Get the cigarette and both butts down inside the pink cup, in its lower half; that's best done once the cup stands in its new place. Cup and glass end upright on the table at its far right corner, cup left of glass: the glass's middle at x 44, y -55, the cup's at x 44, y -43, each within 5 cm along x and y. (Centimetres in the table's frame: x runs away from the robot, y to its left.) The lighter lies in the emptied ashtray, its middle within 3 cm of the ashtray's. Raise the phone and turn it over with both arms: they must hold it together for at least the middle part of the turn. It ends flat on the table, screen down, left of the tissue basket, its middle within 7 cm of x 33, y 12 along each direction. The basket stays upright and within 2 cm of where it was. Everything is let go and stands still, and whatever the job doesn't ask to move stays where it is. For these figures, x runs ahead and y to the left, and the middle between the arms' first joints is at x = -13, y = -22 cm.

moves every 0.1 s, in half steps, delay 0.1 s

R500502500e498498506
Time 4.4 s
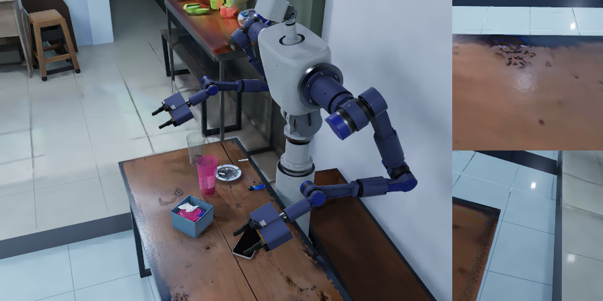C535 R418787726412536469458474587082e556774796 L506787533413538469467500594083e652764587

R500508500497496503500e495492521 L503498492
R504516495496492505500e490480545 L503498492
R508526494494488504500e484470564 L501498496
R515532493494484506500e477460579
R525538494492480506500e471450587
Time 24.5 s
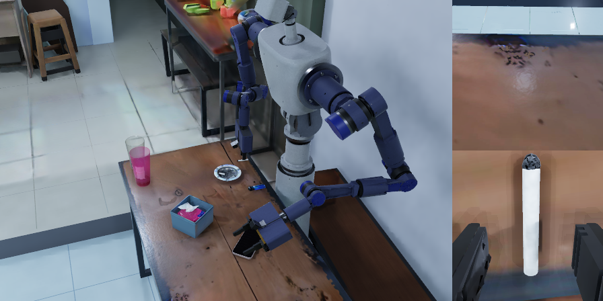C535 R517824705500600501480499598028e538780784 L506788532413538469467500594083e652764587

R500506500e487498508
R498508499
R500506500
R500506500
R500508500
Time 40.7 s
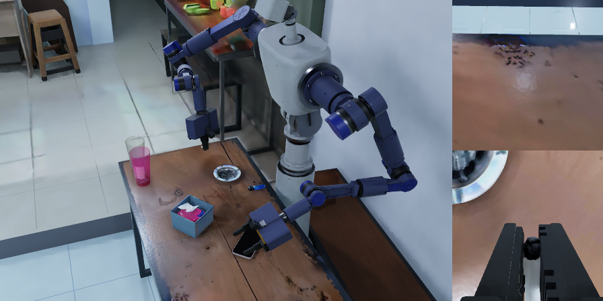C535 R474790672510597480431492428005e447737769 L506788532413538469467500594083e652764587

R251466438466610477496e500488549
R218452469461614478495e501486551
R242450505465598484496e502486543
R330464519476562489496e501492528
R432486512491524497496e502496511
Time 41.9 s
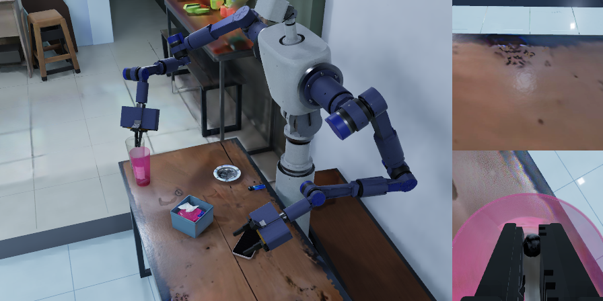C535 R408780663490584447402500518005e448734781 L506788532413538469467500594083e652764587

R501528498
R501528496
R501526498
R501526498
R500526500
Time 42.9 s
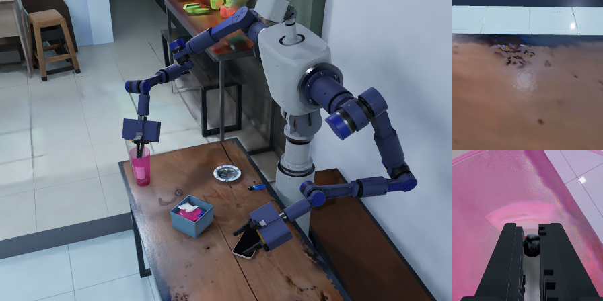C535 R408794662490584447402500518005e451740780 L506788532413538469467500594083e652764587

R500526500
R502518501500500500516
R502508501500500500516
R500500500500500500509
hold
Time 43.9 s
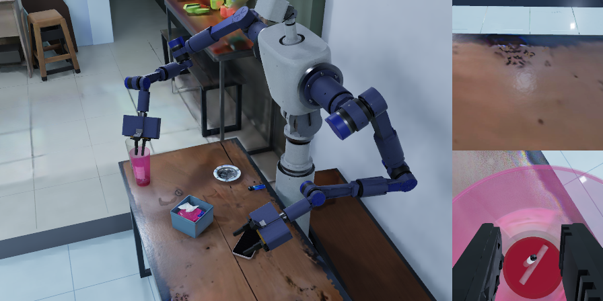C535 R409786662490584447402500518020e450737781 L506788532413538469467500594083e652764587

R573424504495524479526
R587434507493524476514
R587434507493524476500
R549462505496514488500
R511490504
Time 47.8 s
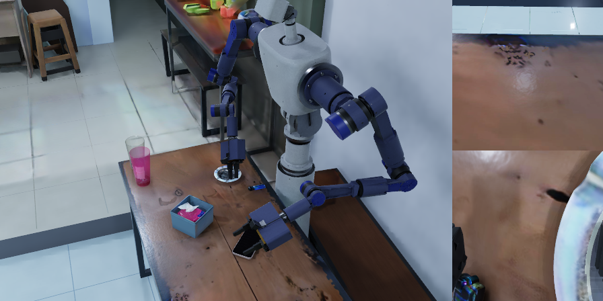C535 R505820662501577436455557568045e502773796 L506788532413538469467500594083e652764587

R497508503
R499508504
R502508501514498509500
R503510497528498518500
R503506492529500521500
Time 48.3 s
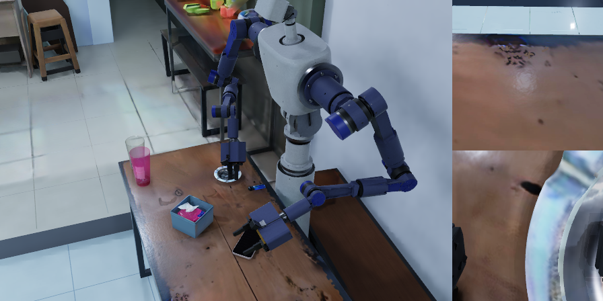C535 R505824663498582442451550572045e503774792 L506788532413538469467500594083e652764587

R501504496529500521500
R501504498529500521500
R499506497531500521500
R497504503526500517500
R495500507519500513500
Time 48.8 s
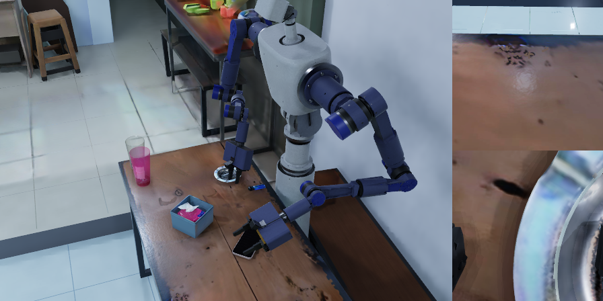C535 R505825663481592466445518582045e508781772 L506788532413538469467500594083e652764587

R492502512514500509500
R492502510511500506500
R496482505509500505500
R500464500507500505500
R496464505503500503475
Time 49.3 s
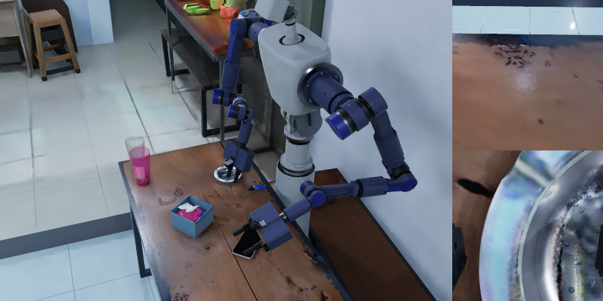C535 R503824666474594478445504583045e508782765 L506788532413538469467500594083e652764587

R492468512501498503475
R493484508500498500486
R497496501
hold
hold
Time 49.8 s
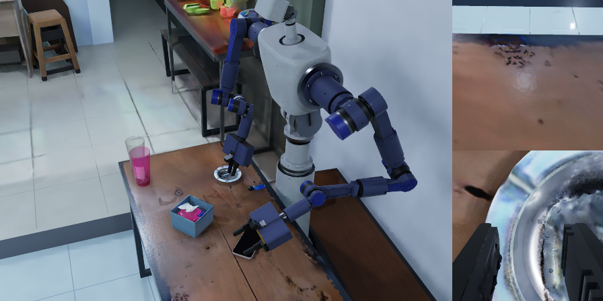C535 R502819667473594478444503583021e507782762 L506788532413538469467500594083e652764587

hold
R492508510511502493500e502502488
R482518532529502472500e503502461
R485512542537502454500e504502446
R496500530527500459500e502500452
R500496511511500481500e502500477
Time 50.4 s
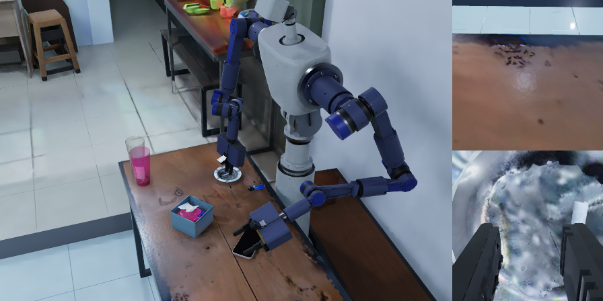C535 R500821673495600497444499583020e508782756 L506788532413538469467500594083e652764587

hold
hold
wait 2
R495500507500506500500e502500507
R484500520500514500500e506502519
R483500524500516500500e505502521
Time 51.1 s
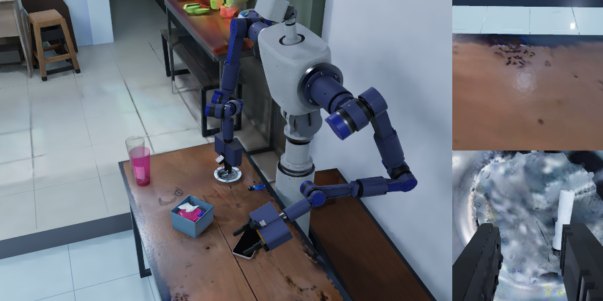C535 R499821675500600500447499585020e508782754 L506788532413538469467500594083e652764587

R493500514500508500500e504502514
R499500504
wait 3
R500504500
R500506500
R502508501
R502508501
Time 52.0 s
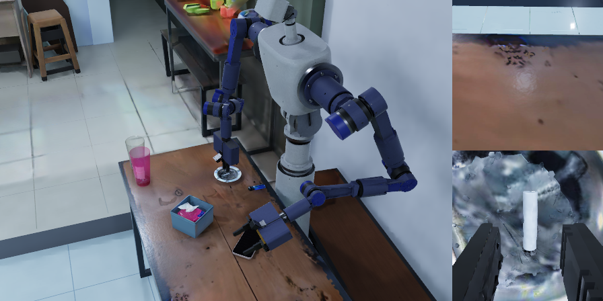C535 R498821678500600501451499587020e509782756 L506788532413538469467500594083e652764587

R501508503500502500500
R501508503
R502508501
R502508501
R502508501
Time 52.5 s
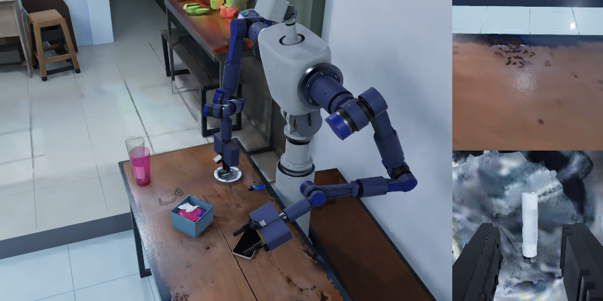C535 R498823678500600500452499588020e509783757 L506788532413538469467500594083e652764587

R502510501
R500506500
R500506500
R500508500
R500504500
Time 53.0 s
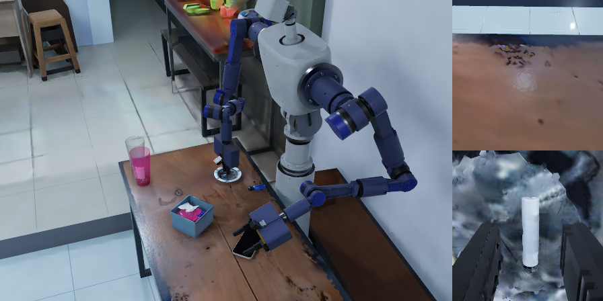C535 R498825678500600500452499588020e510783758 L506788532413538469467500594083e652764587

R500504500
R500508500
R500506500
R500506500
R500508500
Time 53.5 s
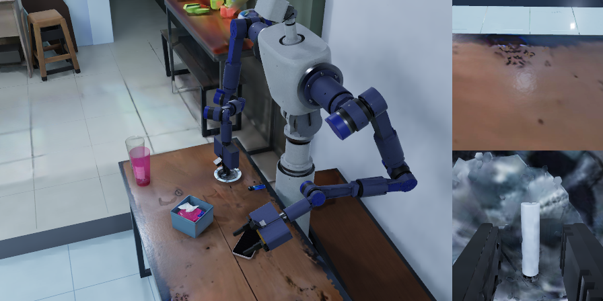C535 R498826678500600500452499588020e510783759 L506788532413538469467500594083e652764587

R500504500
R502504501
R501508503
R500506500
R500506500
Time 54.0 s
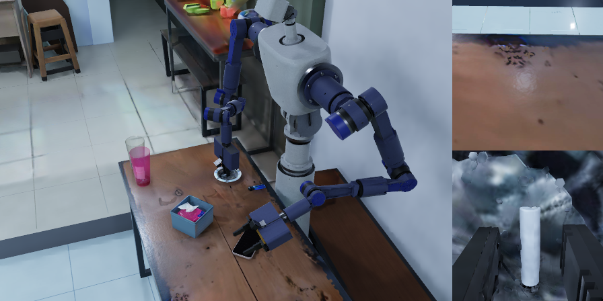C535 R498828678500600500452499588020e511783759 L506788532413538469467500594083e652764587

R500508500
R500504500
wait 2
R500498500
R500496500
hold
R500498500500500500480
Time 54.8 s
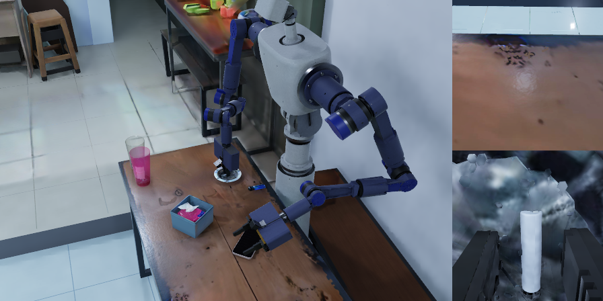C535 R498828678500600500452500588020e511783759 L506788532413538469467500594083e652764587

R500498500500500500480
R500498500500500500492
R500500500500500500495
R500500500500500500495
hold
R500470500
R500442500
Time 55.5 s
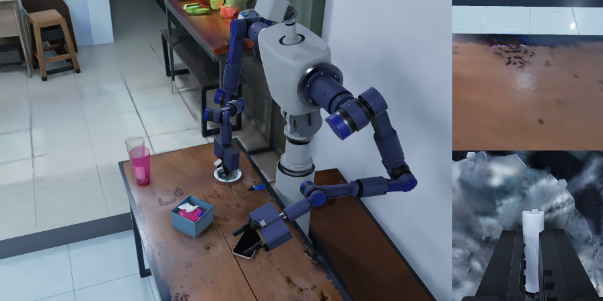C535 R498827678500600501452499588005e510783759 L506788532413538469467500594083e652764587

R460432492493504514496
R422434487488508530496
R409434487486510533496
R409432487484510533496
R409432487484508533496
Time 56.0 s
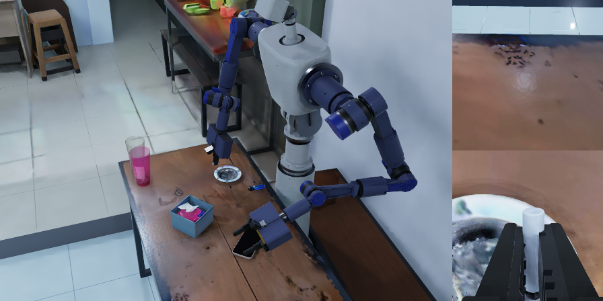C535 R483810676481598493458498591005e503781757 L506788532413538469467500594083e652764587

R409432487486508533496
R410432485486510533496
R410432485486510535496
R448460492491506520496
R485488499
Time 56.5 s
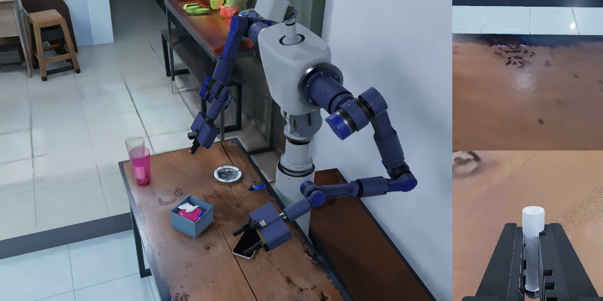C535 R461793672452586484466498594005e493778757 L506788532413538469467500594083e652764587

hold
hold
hold
R467498491502500501496e486494491
R384486474505500504496e455480471
R298464461502502507496e424460452
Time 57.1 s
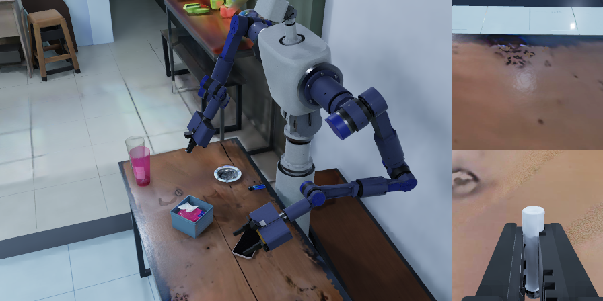C535 R454792671451586484465497594005e489776756 L506788532413538469467500594083e652764587

R258438464496504505496e407446444
R280426476493502502496e415442447
R354442487493502502496e443458463
R443474495e477482486
R491494497
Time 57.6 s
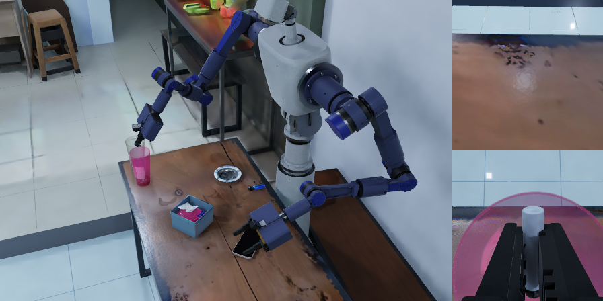C535 R405779664448583483467499594005e472765745 L506788532413538469467500594083e652764587

hold
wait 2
R501512503
R499522502
R499528502
R499528502
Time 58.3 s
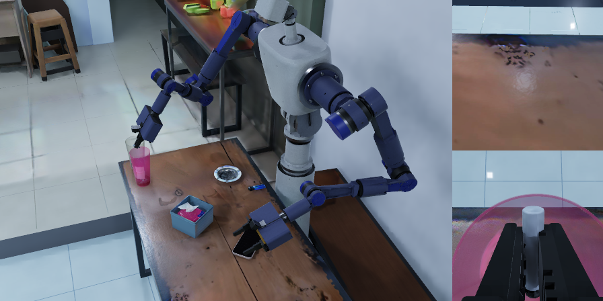C535 R405781664448584482467499594005e472766745 L506788532413538469467500594083e652764587

R501528503
R501528504
R499528502
R499526502
R500526500
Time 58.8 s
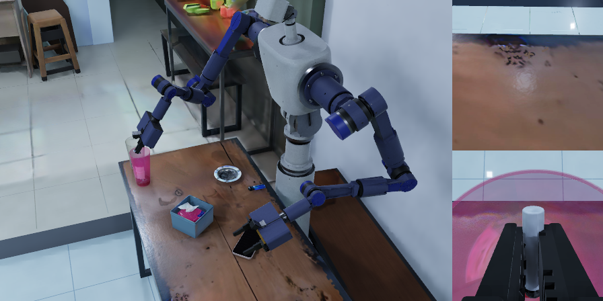C535 R405788664448584482467499594005e475768748 L506788532413538469467500594083e652764587

R500528500
R500528500
R499526502
R499526502
R500528500
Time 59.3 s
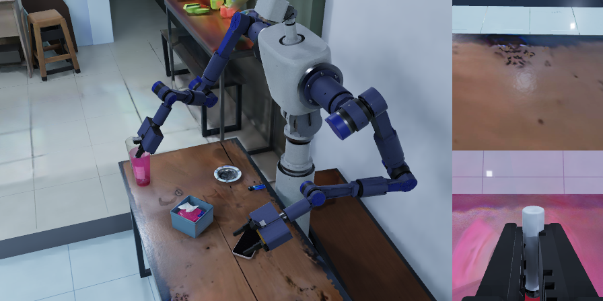C535 R405795664448584482467499594005e477770749 L506788532413538469467500594083e652764587

R500518500500500500516
R500506500500500500516
R500502500500500500509
hold
R499474502
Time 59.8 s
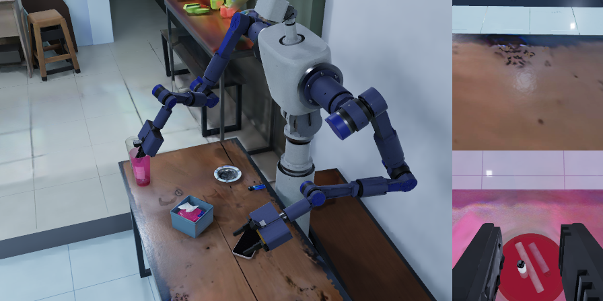C535 R405798664448584482466499594019e478770749 L506788532413538469467500594083e652764587

R500446500
R499414497500500500526
R498394499500500500526
R498432499498500499515
R498480499
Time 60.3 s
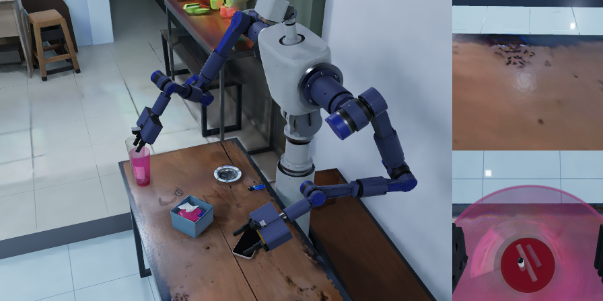C535 R405781665448584483467499594045e473766746 L506788532413538469467500594083e652764587

hold
hold
hold
R507502492e501500498
R526508473497498497500e502500494
R554514449493496491500e501498490
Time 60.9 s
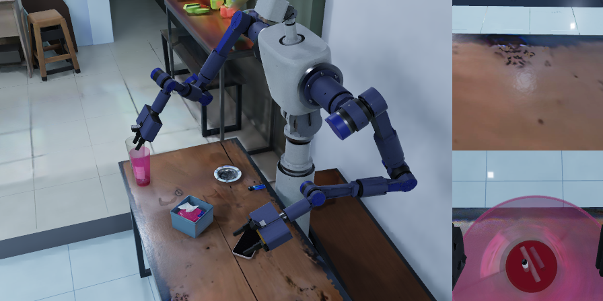C535 R406780663449584482467500594045e472765745 L506788532413538469467500594083e652764587

R583520427490494486500e502496484
R611526412489492483500e502494477
R636532408490490480500e503494473
R657536409492490476500e502492469
R673538419494492475500e501488466
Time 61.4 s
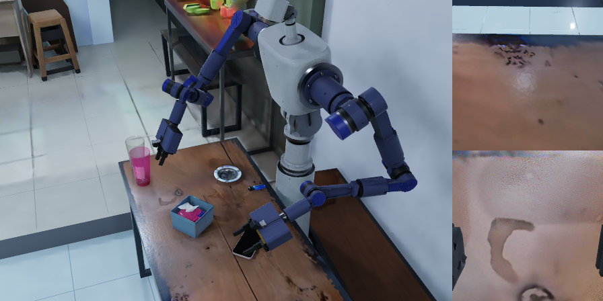C535 R434788643464589472463514592045e472764740 L506788532413538469467500594083e652764587

R688542435499492474500e499486466
R696546454503492473500e500486464
R695550477507494473500e500484464
R686552502512498477500e499484466
R672554524516500480500e499482466
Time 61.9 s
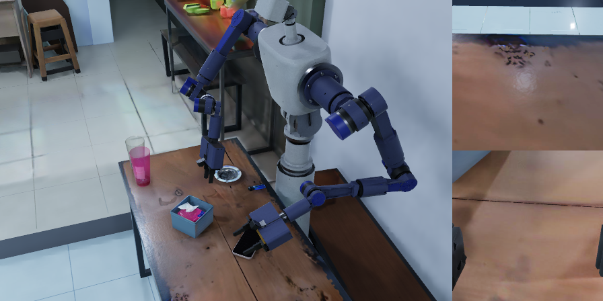C535 R484800631488595473464522591045e472761731 L506788532413538469467500594083e652764587

R655554542519500483500e498482470
R633552555521500488500e498482470
R611548564522502493500e497482471
R589544567520504497500e496484475
R567540562518504498500e497484480
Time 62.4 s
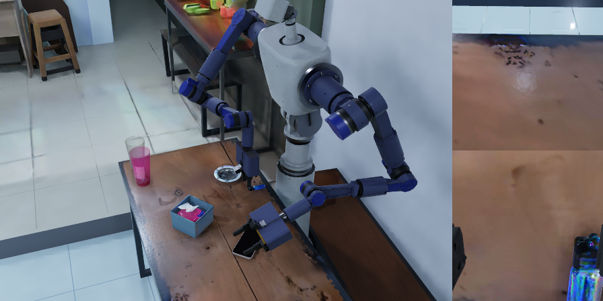C535 R520814644499600490469509595045e472756723 L506788532413538469467500594083e652764587

R547532555515504499500e497488484
R530522540510504501500e498490489
R517512523506502502500e498494493
R506506508e499498497
hold
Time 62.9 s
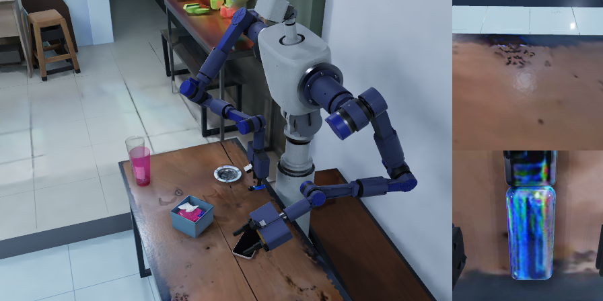C535 R530820655499600500472500596045e472754719 L506788532413538469467500594083e652764587

hold
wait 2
R500508500
R498518499501498498500
R498524499501496498500
R498524499500496500500
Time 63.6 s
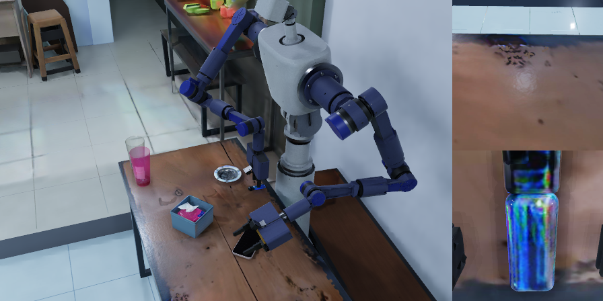C535 R529823655500600500471500596045e472754720 L506788532413538469467500594083e652764587

R500522500
R500520500
R500516500
R500510500
R499506502
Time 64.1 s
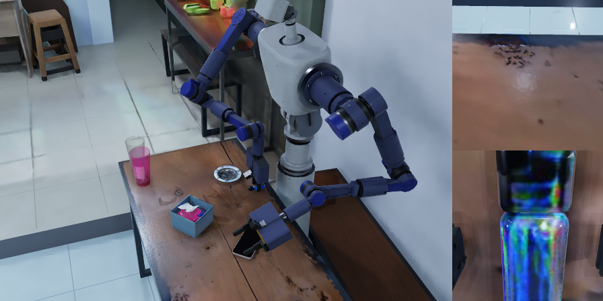C535 R529827655500600500470500595045e472755720 L506788532413538469467500594083e652764587

R500504500
R500502500500500500460
R500502500500500500460
R500500500500500500467
R500500500500500500479
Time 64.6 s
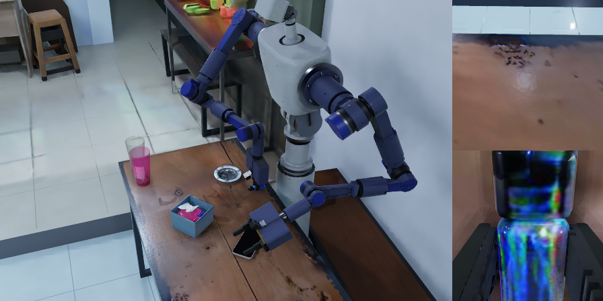C535 R529828655500600500470499595022e472755721 L506788532413538469467500594083e652764587

R500500500500500500479
R500500500500500500479
R500472500
R500444500
R467432520500484500490
R437432541500468500490
R453464530500480500490
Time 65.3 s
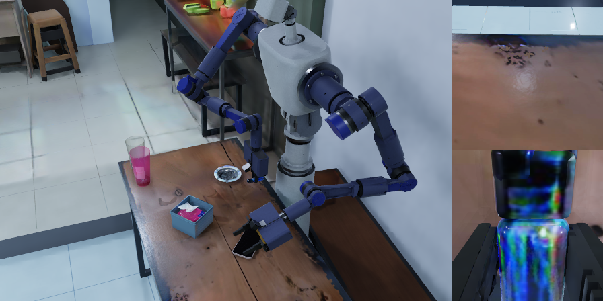C535 R526818658500600500461500592022e468751721 L506788532413538469467500594083e652764587

R485492507
hold
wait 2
R473512518499494502490e477488524
R409534561499480502490e432456580
R361540595502474501490e406426624
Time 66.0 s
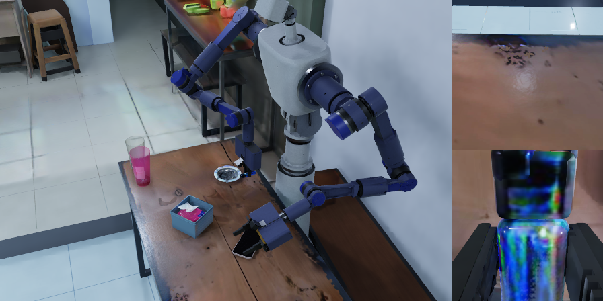C535 R517817663500600500452500588022e460746728 L506788532413538469467500594083e652764587

R380526583502484501490e426432608
R446508538e470466549
R488500509
hold
hold
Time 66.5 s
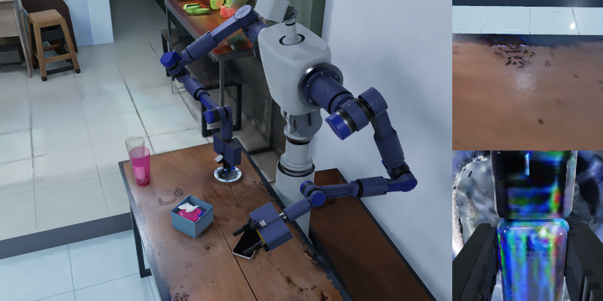C535 R499821676500600501444499583021e447735745 L506788532413538469467500594083e652764587

hold
R500512500
R500522500
R502526501
R502528501
R500520500
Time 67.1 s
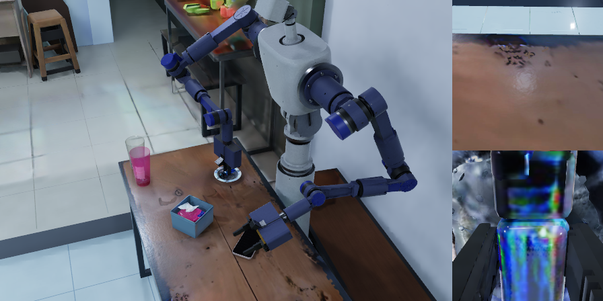C535 R499825676500600501444499583021e448737745 L506788532413538469467500594083e652764587

R500512500
R500506500
R500504500
R500502500500500500514
R500500500500500500513
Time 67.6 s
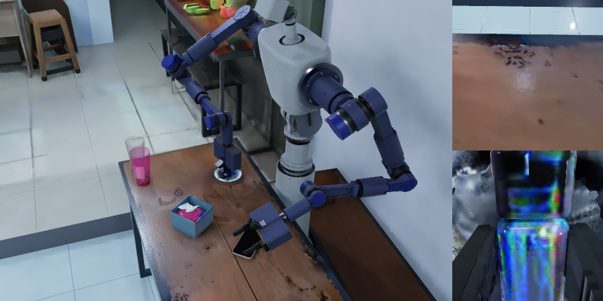C535 R499827676500600501444499583023e449738745 L506788532413538469467500594083e652764587

R500500500500500500509
hold
R500480500
R500460500
R498444499
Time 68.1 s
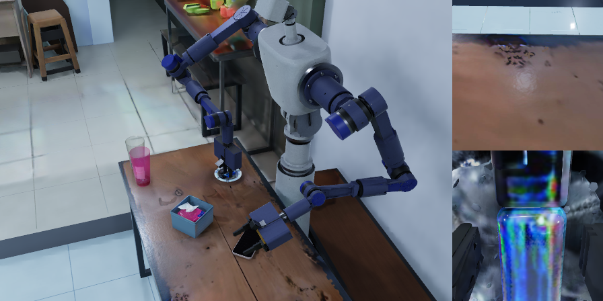C535 R500825676500600501443500582034e448737745 L506788532413538469467500594083e652764587

R498434499
R498458499
R499488497
hold
hold
